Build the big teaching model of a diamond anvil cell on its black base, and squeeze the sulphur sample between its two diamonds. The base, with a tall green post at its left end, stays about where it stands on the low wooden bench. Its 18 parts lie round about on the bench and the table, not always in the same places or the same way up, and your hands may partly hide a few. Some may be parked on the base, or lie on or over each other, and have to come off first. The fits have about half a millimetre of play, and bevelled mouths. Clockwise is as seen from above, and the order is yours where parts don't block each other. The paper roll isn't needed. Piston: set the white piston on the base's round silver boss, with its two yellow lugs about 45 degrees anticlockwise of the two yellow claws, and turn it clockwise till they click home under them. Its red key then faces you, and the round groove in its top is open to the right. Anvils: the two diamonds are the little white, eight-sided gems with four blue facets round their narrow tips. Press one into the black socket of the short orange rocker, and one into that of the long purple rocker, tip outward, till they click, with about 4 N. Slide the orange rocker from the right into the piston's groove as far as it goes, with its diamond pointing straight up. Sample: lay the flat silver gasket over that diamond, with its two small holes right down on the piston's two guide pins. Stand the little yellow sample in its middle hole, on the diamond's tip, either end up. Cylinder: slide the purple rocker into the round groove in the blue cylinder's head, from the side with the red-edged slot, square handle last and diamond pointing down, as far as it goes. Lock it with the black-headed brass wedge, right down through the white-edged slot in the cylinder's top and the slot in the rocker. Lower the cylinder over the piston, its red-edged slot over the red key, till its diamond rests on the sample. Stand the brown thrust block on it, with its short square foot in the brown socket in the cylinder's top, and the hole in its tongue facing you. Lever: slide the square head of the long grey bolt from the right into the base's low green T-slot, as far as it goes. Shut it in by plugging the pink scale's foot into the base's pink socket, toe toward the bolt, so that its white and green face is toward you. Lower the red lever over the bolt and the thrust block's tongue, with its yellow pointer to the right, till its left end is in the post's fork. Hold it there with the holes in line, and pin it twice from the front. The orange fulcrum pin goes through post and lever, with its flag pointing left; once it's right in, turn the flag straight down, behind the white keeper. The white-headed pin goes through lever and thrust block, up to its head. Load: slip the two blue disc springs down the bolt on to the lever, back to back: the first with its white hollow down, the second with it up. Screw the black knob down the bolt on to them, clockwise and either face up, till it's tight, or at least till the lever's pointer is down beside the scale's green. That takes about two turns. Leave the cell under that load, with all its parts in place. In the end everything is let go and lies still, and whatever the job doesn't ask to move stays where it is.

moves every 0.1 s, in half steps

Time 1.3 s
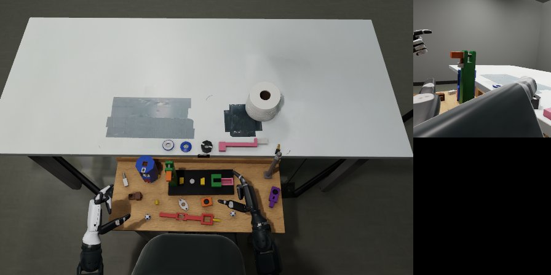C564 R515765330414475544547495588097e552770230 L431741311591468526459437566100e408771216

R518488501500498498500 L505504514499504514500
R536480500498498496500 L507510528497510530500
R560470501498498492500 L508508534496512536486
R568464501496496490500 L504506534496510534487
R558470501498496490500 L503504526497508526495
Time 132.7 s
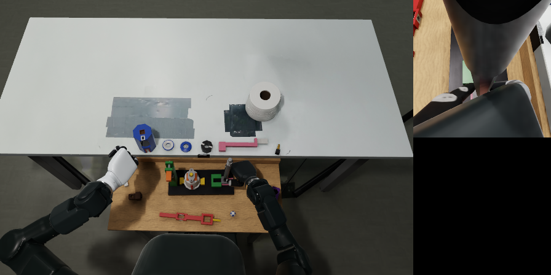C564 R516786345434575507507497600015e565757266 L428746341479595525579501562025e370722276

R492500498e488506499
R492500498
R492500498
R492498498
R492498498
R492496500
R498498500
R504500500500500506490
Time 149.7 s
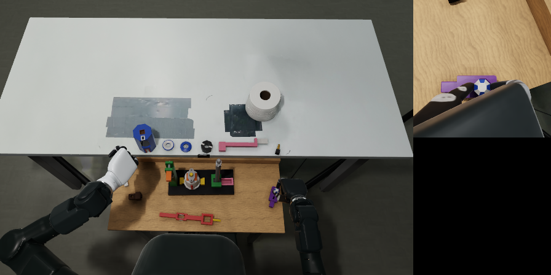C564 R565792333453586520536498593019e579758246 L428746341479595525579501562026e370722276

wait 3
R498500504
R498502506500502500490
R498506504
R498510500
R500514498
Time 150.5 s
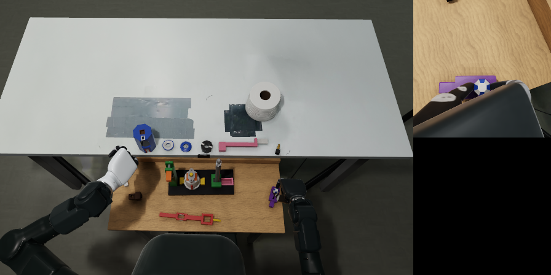C564 R565793333453586520537498593019e578759246 L428746341479595525579501562026e370722276

R500510498
R500506496
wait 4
R498504500
R498508500
R498510496498500500490
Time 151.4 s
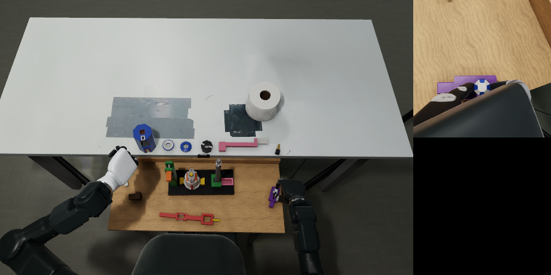C564 R564795333453586521537498593019e578759245 L428746341479595525579501562026e370722276

R500514492496500500490
R500518490
R500516492
R500510494
R500508494
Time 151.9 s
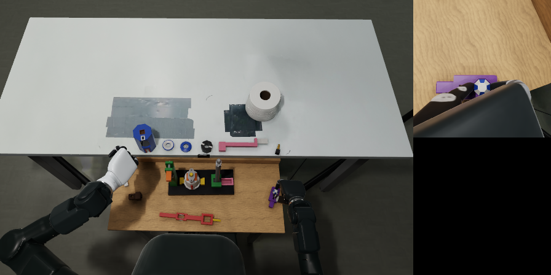C564 R564796333453586521537498593019e578759245 L428746341479595525579501562026e370722276

R500508494
R500508494
R500508494
R500508494
R500508494
R502498502
R504488510500502500490
R504490510500502500521
R504490508502502500521
R504492506502500500517
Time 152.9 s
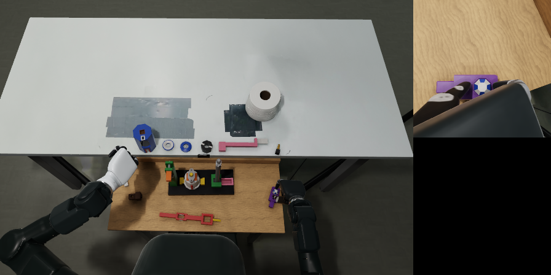C564 R565796333453586519537499593028e578759246 L428746341479595525579501562026e370722276

R502490508502500500505
R502490508
R502492506
R502494504
R500494504
R500494504
R500496504
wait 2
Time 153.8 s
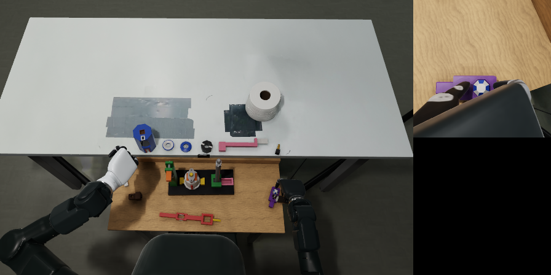C564 R564795333453586519537499593029e578759246 L428746341479595525579501562026e370722276

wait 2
R500478500 L507500522494496492500
R500454500502498498500 L514498541485492483500
R502456500507488488508 L519494561481490477540
R504474498513478479508 L521490569483490475540
R504488492513474473505 L521492573483488475540
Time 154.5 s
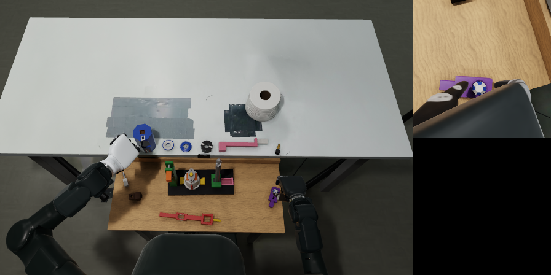C564 R564788333459589520528491596034e581757246 L431747351494599508574499568064e376722283

R501492488511474473500 L521494571481488475533
R501494484511474473500 L521496569479490475522
R503494484511474471500 L521496569479490475508
R501498482511474471500 L521498569481488475500
R501500480511474473500 L523500569481488473500e546474550
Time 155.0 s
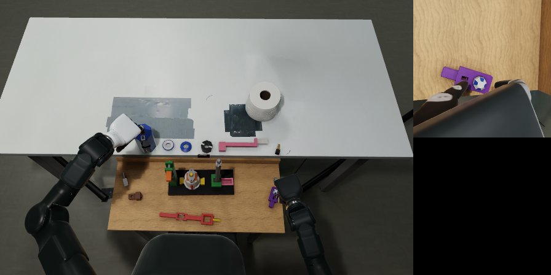C564 R564787331474594522505478597034e585755242 L435747365513599491566498575090e385721294

R499502478509472474500 L525506567479490473500e548470550
R501504478509474474500e539472482 L517508567479490477500
R501504480511474473500e543468486 L521518557479490477500
R505502482511474471500 L524526549481490477500
R509502482511474471500 L519536525487494485500
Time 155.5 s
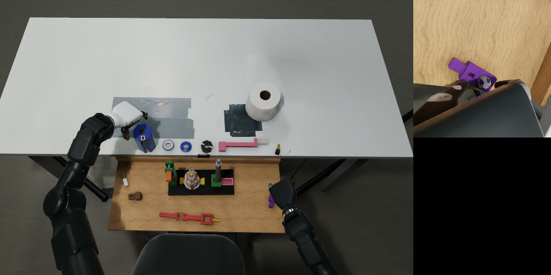C564 R563787328490596528477471593034e593750239 L439750379535590476558499581090e397716304

R503502482509474472500 L514540507494498494500
R499506478509474472500e534468492 L510526498e498498500
R497506480511472473500e536464494 L506516496e494492498
R503502484511472473500 L498506498
R507500486511474473500 L494494504
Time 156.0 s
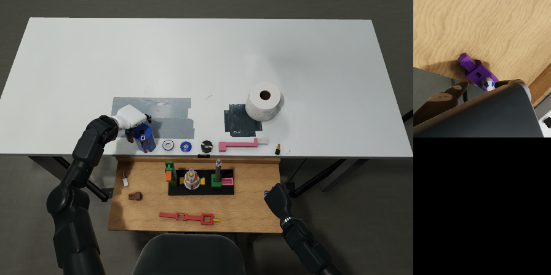C564 R563788324506592538447471579034e599744237 L441756379537589472559501581090e399716305

R503504484511474473500 L498494504
R499506482509474474500 L500496504
R499510480509474474500e522472501 L500496502
R497510482509474474500e522472503 Le492486500
R503508486511474473500 Le490484500
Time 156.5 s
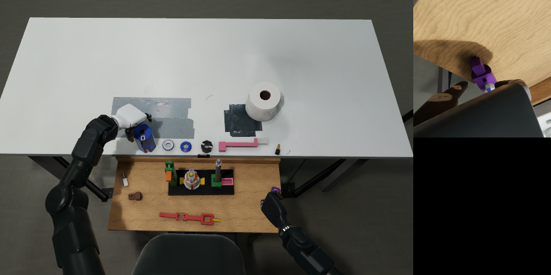C564 R563790320516587546426479564034e603739236 L442755379539588473558499581090e399716305

R504506494513474473500 L494500500
R504510494511474473500
R502512496509474474500
R504510500511474473500
R504512502511474473500
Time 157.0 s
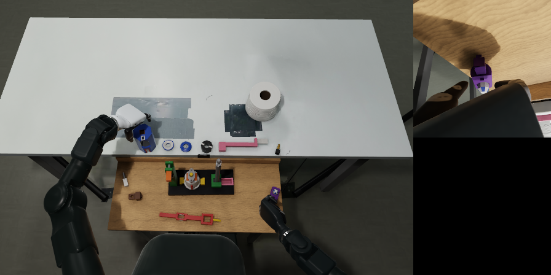C564 R563792320522576561409494541034e605737237 L441755379538589473558500581090e398714305

R504514504505484484500
R502514506502494494500 Le494486500
R500512506 Le494484500
R498516504502498498500 L496500502
R494514502
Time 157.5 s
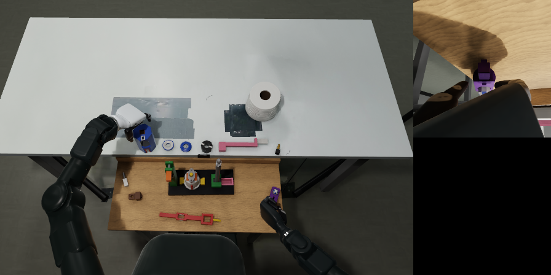C564 R564794321524573564407499537034e605737238 L441755379538589473558500581090e398712305

R494508500
R496502500
hold
hold
hold
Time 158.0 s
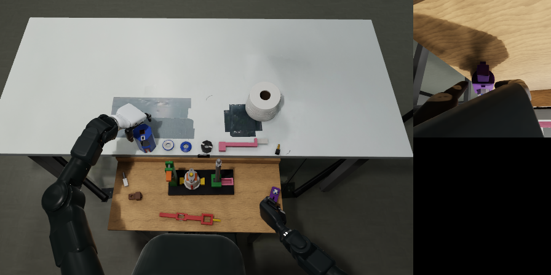C564 R564795321524573564407499536034e604737238 L442755379538589473559500581090e398712305

hold
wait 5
L500512498
L502522496
L502528494
L500530494
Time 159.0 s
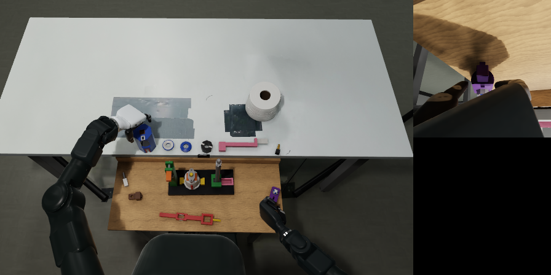C564 R564795321524573564407499536034e604737238 L441757379538589474558499581090e398713305

L502520496
L502516496
L500518496
L500522496
L500522496e496500498
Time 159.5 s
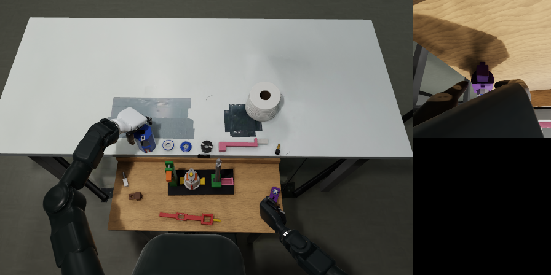C564 R564795321524573564407499536034e604737238 L442761379539589474558498581090e398715304

L502516498e496496500
L496510498
hold
L498500500500498500460
L498500500500498500460
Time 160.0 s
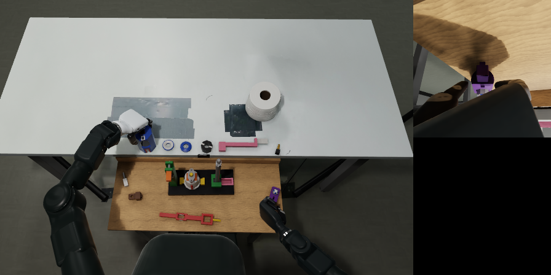C564 R564795321524573564407499536034e604737238 L442763378538589474558499581070e398715305

L498500500500498500478
L498500500500498500485
L500500500500500500485
L500500500500500500485
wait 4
R500508502
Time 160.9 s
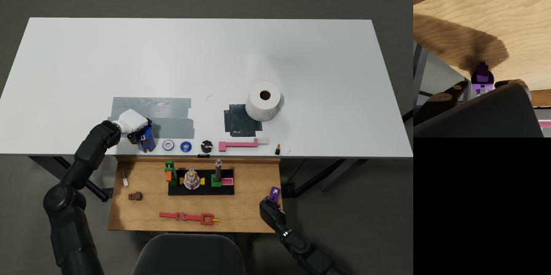C564 R564795321524573564407499536034e604737238 L442763378538589474558499582068e398715305

R500514504
R500514502
R498512502
R500514502500498500500
R500516504
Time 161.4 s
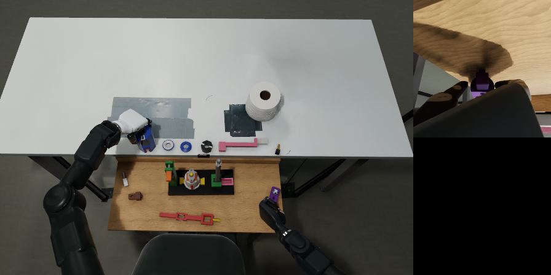C564 R564799322523573564407499535034e603739239 L442763378538589474558499582068e398715305

R500516504
R498508504
hold
R500500500500500502463
R500500500500500502463
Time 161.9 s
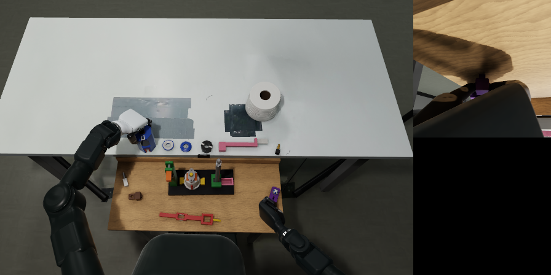C564 R564800322523573565406498535014e602740239 L442763378538589474558499582068e398715305

R502500500500500500488
R502500500500500500489
R502500500498500500489
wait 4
L500474498
L500450498500502498490
L499428488501504486490
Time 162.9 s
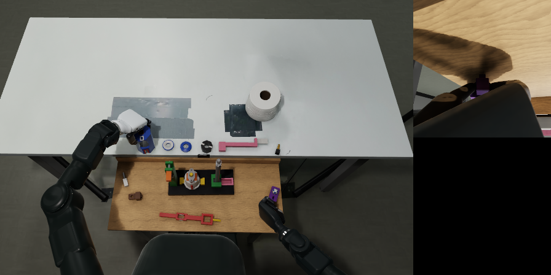C564 R564800322522573565406498535015e602740239 L441759377539588472558501581068e396713304

L499414482503506478490
L495422474503508478490
L493428468501506478490
L496430460501506476490
L496432458501506478490
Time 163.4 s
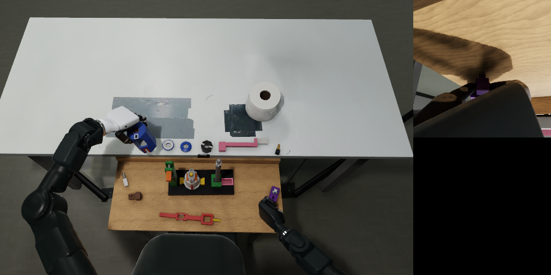C564 R564800322522573565406498535015e602740239 L441741369554578469561489578068e387709299

L495456472501502486490
L499458468499502484490
L508452456497502478490
L508444448499502476490
L502462466501500484490
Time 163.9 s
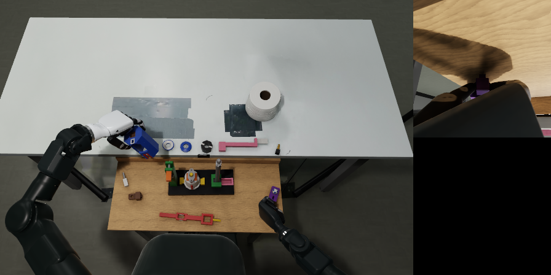C564 R564800322522573565406498535015e602740239 L443730359565568466561481577068e379708292

L512472463499500484490
L528470453497500478490
L537464440499500474490
L522476461499500484490
L524486459497500484490
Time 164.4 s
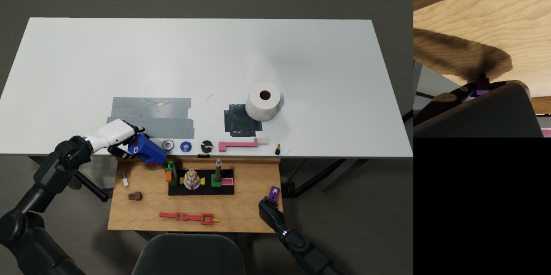C564 R564800322522573565406498535015e602740239 L448724349573558464558474577068e374710286

L536484452497498478490
L547480440497498474490
L532490457497500484490
R502484500 L532494459497498484490
R502468500500500502490 L542490454495494478490
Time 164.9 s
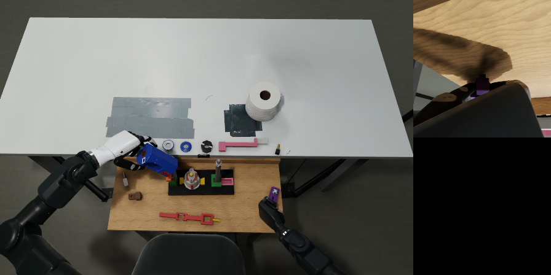C564 R563799322522574564406498534015e603739239 L457720338584542466550467580068e371715281

R504456502500500504490 L551490440495498474490
R508466504 L536494456497500482490
R502466496500502508490 L538498460495498482490
R489462484497502518490 L548496456495494478490
R483456479495502524490 L561496441495496474490e510528500
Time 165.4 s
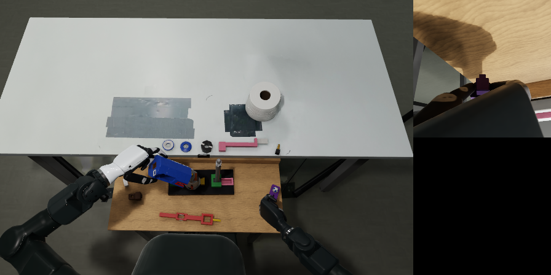C564 R562791322516576563407490535015e606735238 L466718329590528468541463583068e371721278

R491472480497500514490 L546498456495500482490e504508502
R489476478497500514490 L544506458495498486490
R479470475495502522490 L550504458495494480490
R473464471495502526490 L564506443493496476490
R483478479499500514490 L544504458495500486490e512468534
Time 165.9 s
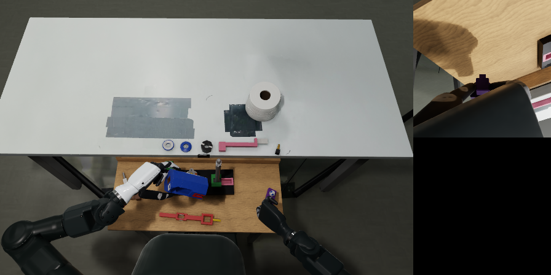C564 R556784316501581559411475537015e608732234 L478720318596508473528463588068e374721281

R483480477497500514490 L544512464497500488490
R477474473495502522490 L553516468497494480490
R469468469495502526490 L568530457491496476490
R483484477497500514490 L548522464491502486490
R481484475497500516490 L543530478493498484490
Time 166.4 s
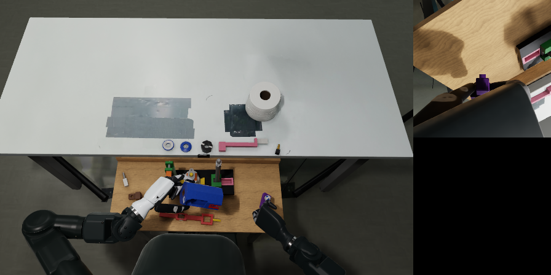C564 R551779310489582556416462539015e609731230 L488725312597495478519463591068e382726288

R475476473495502522490 L540540494495490478490e549560512
R467470467495502526490 L550562490489492474490e560580503
R464472466495500526490 L544572496487492479490
R462472466493500526490 L534570508487488477490
R461472468493502526490 L529570513487488477490
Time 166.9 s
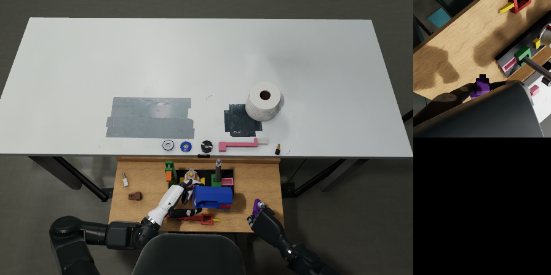C564 R543774304473581552425449541015e609731227 L495737314597479487505467594068e392741287

R459468472495502526490 L523570517485486477490
R459468472493502528490 L517570523485486477490e545586440
R461470474493502528490 L515564525489486478490e543580434
R453464476493502532490e479530471 L507558526487486481490
R445458474494502536490e471538469 L505556524487486483490
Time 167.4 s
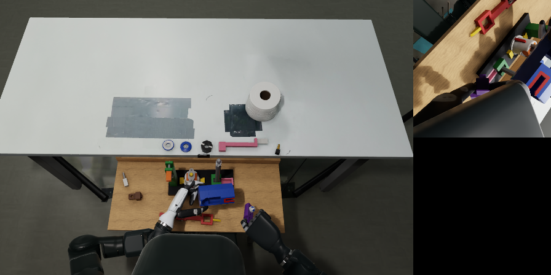C564 R533765298454574548441434546015e607734222 L497755321592462502489478597068e402758275

R457470480495502526490 L505530518493492486490e530536465
R455470480493502526490 L507520512496494490490e527532467
R447462484491502532490 L505514512495494488490
R457470488495500526490 L504510508496494492490
R456468494495502526490e461542488 L504500504
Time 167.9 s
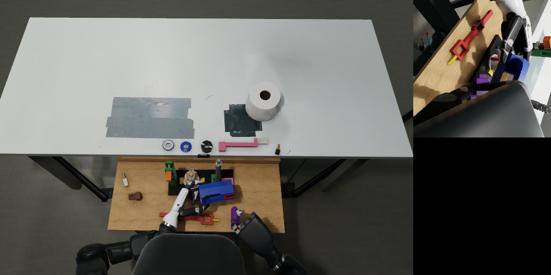C564 R522758294439565545457425550015e601741219 L498761324590457508483483597068e407764270

R448460496493504532490e451552488 L504494500
R454462496495502528490 L502492502e507510488
R450464500495502530490 L502492502e507510486
R448466502493502530490 L502492500
R452466502495502528490 L504496498
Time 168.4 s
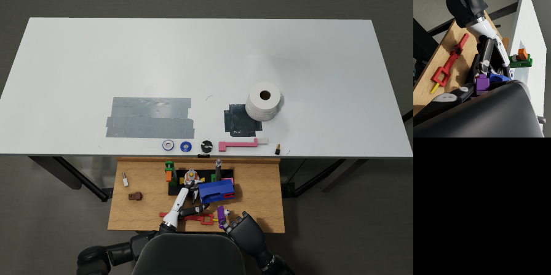C564 R511751293426552542476420556015e592750219 L498760324589456509482484597068e407765268

R458476512497502524490e442546501 L504496498
R463488520495502522490e442542503 L502496498
R467494522495502520490
R473496517497500516490
R482494511501500512490
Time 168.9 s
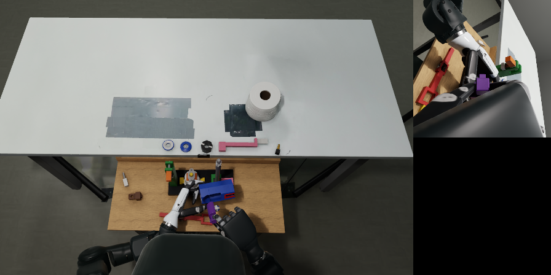C564 R504750297419542542489420559015e582758220 L498760324589456509482483597068e408765268

R488498511500500506490e478514501
R492504510
R495506514500502504490
R495510514
R495508512
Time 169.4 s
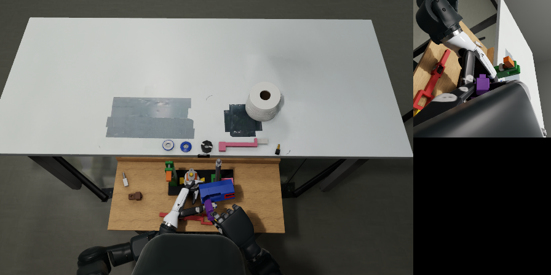C564 R502751299419540542491420559015e579760221 L498760324589456509482483597068e408765268

R496502508500500502490
R498498504
hold
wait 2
R498498506
R498498510
